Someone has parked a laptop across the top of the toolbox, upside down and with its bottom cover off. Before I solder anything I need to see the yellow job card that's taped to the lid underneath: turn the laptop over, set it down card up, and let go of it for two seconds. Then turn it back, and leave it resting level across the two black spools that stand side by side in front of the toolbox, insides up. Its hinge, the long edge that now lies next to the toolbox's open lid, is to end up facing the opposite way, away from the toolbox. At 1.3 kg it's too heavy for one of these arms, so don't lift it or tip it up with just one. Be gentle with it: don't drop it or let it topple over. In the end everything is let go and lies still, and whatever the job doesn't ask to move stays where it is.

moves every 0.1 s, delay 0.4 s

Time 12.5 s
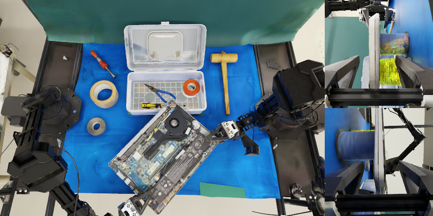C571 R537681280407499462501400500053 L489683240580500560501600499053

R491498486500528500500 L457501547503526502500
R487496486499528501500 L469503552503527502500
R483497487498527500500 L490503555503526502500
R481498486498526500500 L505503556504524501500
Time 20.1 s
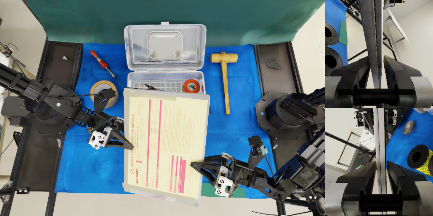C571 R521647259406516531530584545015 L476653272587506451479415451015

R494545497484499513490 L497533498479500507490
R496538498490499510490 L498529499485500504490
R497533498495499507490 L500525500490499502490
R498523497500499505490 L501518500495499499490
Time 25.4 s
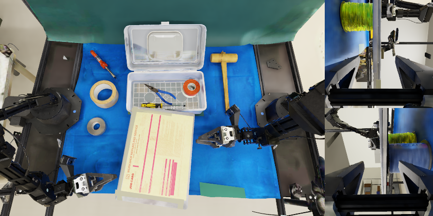C571 R532680282400500494500600501053 L457681251595500530500400500053

hold
hold
hold
hold
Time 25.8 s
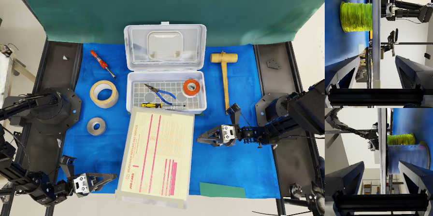C571 R532680283400500494500600501053 L457681251595500530500400500053

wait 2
R500499501 L503501501500498500500
R500500503500498500500 L506500501500496500500
R497500507500496500500 L515500503500489500500
R494501511500494500500 L523502505500483500500
R487501516500492500500 L527501505500481500500
R483502519500491500500 L527501506500481500500
R478504522501490500500 L520501504500485500500
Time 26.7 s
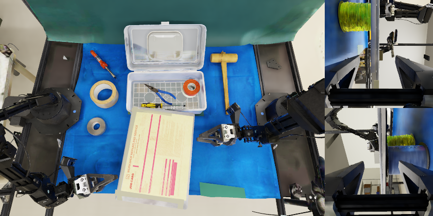C571 R532680284400500493500600501053 L458681250594499533499400500053

R475504522501490500500 L515501503499489500500
R480505516502491500500 L508502501500494500500
R485504509502493500500 L504501500499497500500
R492504500502495500500
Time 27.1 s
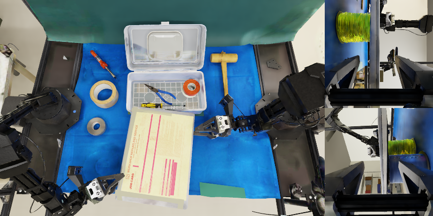C571 R528680291401500485500600499053 L467681251585499552499400500053

R495504497501497499500
R497503497
R497502499
R496501499
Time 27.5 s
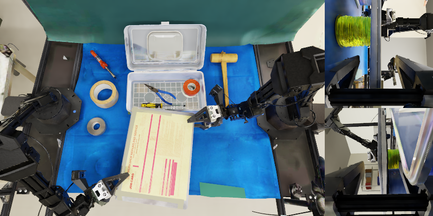C571 R522680298403499477500600500053 L470681252581499559499400500053

R496501500
R497501499
hold
hold
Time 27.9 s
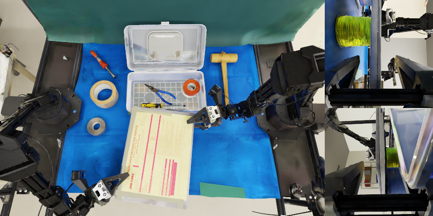C571 R522681297403501476501600500053 L470681252581500559499400500053

hold
hold
hold
hold
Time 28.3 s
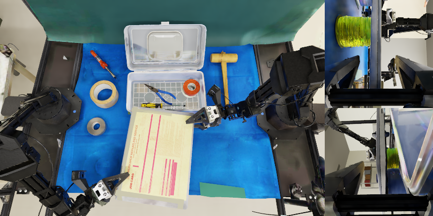C571 R521681297403500475500600500053 L470681252581500559499400500053

hold
R500500500500500500460 L500499500500500500460
R500499500500500501460 L500499500501500500460
R500500500500500500460 L501499500500500500460
R500499500500500501479 L501500500500500500478
R500498500500500501486 L500499500500500499485
R500500500500500500486 L500499499500500500485
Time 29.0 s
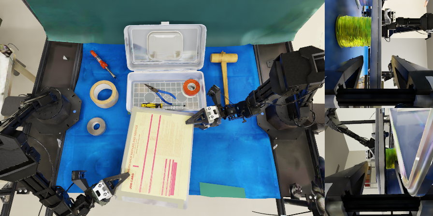C571 R521681297403500475500600500030 L470681252581500559500400500031

R500499500500500500486 L500499499500500500485
R500495500 L501494500
R500490499 L500490500
R500477500 L500477500
R501465498 L500464500
R503449497504501507490 L500448499504500503490
R505441494509501512490 L501439498509502507490
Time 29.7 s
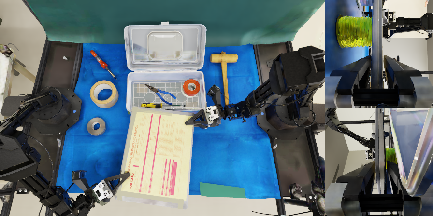C571 R521681297403501475501600501015 L470682252581500559500400500015

R508436490516502518490 L501435496516503512490
R509435487520503521490 L502434495521504516490
R511436485522503523490 L502436495523504518490
R511439484523502524490 L503437494523504518490
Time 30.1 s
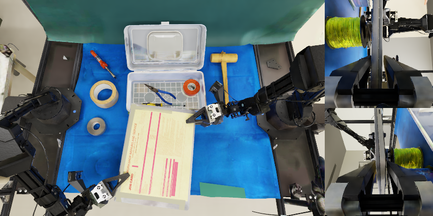C571 R521672297403501476499600506015 L470672251581502559506400495015

R511443485523502523490 L503439494523505517490
R511445484524501523490 L503442493523505517490
R510448484524501523490 L503445493523505517490
R509452485524501523490 L503449493523505517490
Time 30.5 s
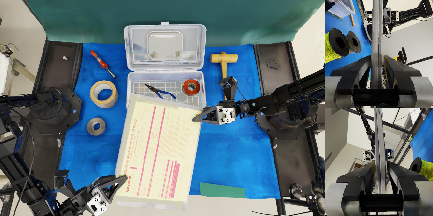C571 R524653293404486478478591536015 L471654250582504557528410466015

R509456485524500523490 L502454495523505516490
R509460487525500523490 L502456495523505515490
R509466489525500523490 L503462497524505515490
R509470490525500523490 L504467499524504515490
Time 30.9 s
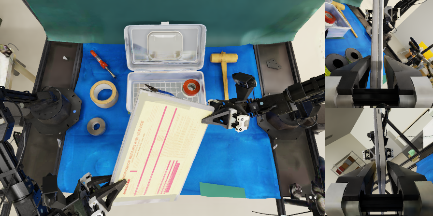C571 R527637289408471473460566564015 L472640248583508556548438438015

R508477492526499523490 L503473500524504514490
R508481494526499522490 L503479500524504514490
R508489495526499522490 L503486501524504514490
R507496496526499522490 L503491501524504514490
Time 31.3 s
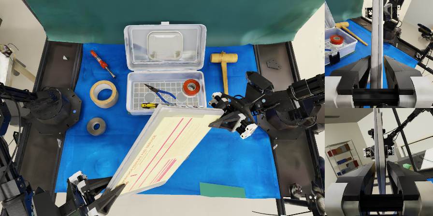C571 R530629284416462462450528582015 L473632247583510555555476420015

R505505497526499521490 L502500502525503514490
R504512498526499520490 L502509502526503514490
R504520500526499519490 L502519504527503515490
R504526501527498518490 L502525504527503515490
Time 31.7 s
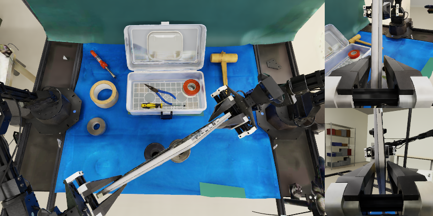C571 R533627283425460448450485585015 L474630248582510556553519417015

R504533502527498518490 L503533504528503515490
R503537503527498518490 L502537504528503515490
R503542505527498517490 L502542506528502515490
R503546505527498517490 L502546506528502516490
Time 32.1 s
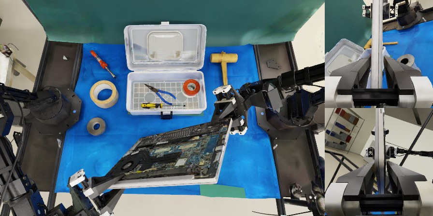C571 R535634282433465434459444572015 L475635249582509557543556429015

R503549506526498517490 L503549507528502515490
R502551507526498516490 L502552507528502515490
R501549507523499514490 L501549506525502514490
R501546506521499512490 L501546506522502512490
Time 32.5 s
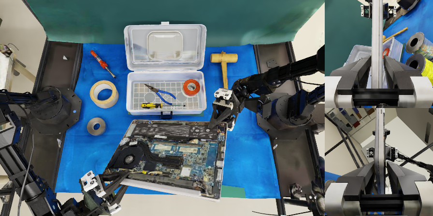C571 R536649284440478423475414544015 L476650252581506558526585455015

R501538505515499509490 L501538504516502508490
R500532504510500506490 L501533503512501506490
R499522502504500503490 L500522502505501502490
R499515501 L500515500
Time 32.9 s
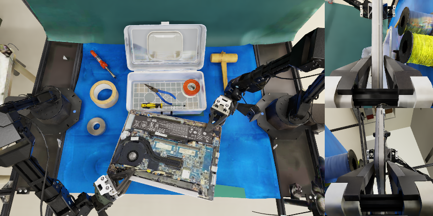C571 R537668286444494418493401512015 L477668255581503559507599486015

R499509500 L500510500
R499507500 L500507499
R499503499 L500502498
hold
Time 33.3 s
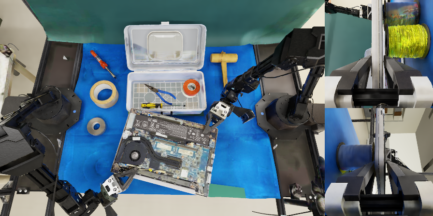C571 R538679287444501417501400498015 L477679256581501559498600500015

hold
hold
hold
hold
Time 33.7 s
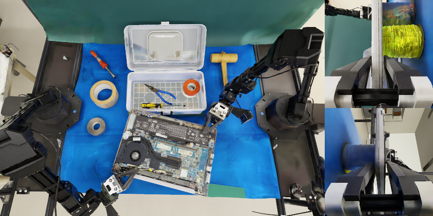C571 R538682288444500417501400499015 L477682256581501559499600500015

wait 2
R500496500 L500496499
R500492500 L500492499
R501487501500499499490 L502486497500499500490
R503481501 L505480495
R505482502499496501490 L511480492499495500490
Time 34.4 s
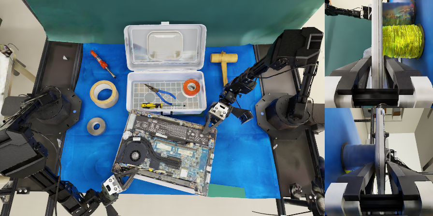C571 R538682288444500417501400500015 L477682256581500559500600500015

R509487502499494501490 L516482490499493499490
R510490504499492501490 L519486490499491498490
R509492505500492501490 L520490489500491498490
R507496504500494501490 L515494492500492498490
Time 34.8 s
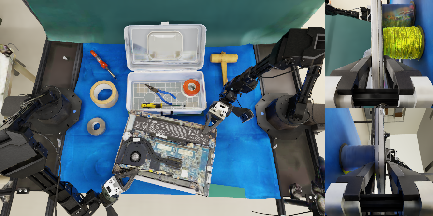C571 R538680287446501416500400499015 L478681255581501559498600501015

R505499503499496501490 L512497495500494498490
R503504503 L507500498500496498490
R501507503 L503503501
R500506503 L501502502
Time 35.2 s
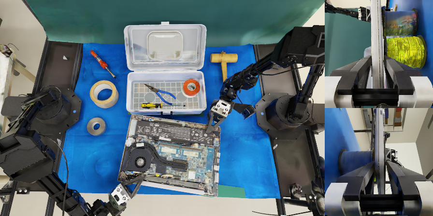C571 R541678288453501412499400499015 L484680250576502565498600500015

R501504502 L502500502
R501502502 L502500502
R501501502 L501500503
R501500502 L501501502
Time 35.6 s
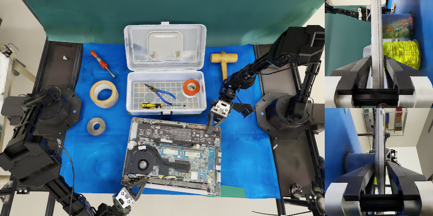C571 R542681288455501410500400499015 L486682249574501567499600500015

R501500502 L501500502
R501500502 L501500502
R501500502 L501501503
L501500502
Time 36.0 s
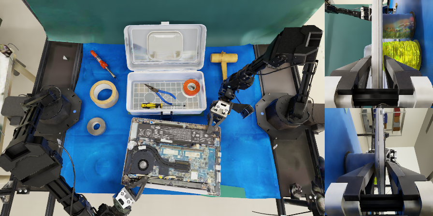C571 R542682288455500410501400500015 L486682249574500568500600500015

L502500502
L501500502
R500501502 L501501502
L501500502
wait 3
R499500501500500501540 L500500501500500500539
R500500500500500500540 L500501501500500500539
R500499499500499500531 L500499500500500500532
R501500495501498500511 L497499497500501500513
R500499496 L497499495
R500499496 L497499497
R501499497 L498499496
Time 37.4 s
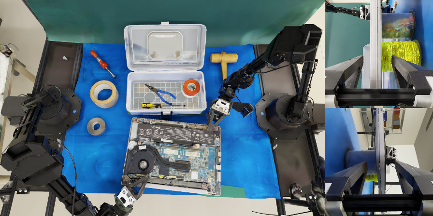C571 R541682290454499411501400500047 L487682250573501569500600500046

R500498498 L497499496
R502498498 L498498494
R504497496500501501500 L499497491500499500500
R513497491500503501500 L499497480
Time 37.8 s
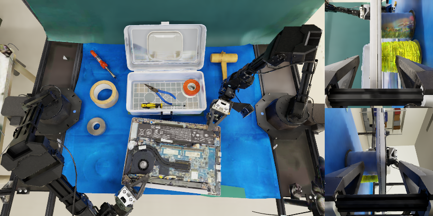C571 R542682289455500411500400500053 L487682250573501569499600500053

R520498486500505500500 L499498471500497500500
R530499477500506500500 L499498467500500500500
R537500470500507500500 L499498468
R536497469499506499500 L502494477499503500500
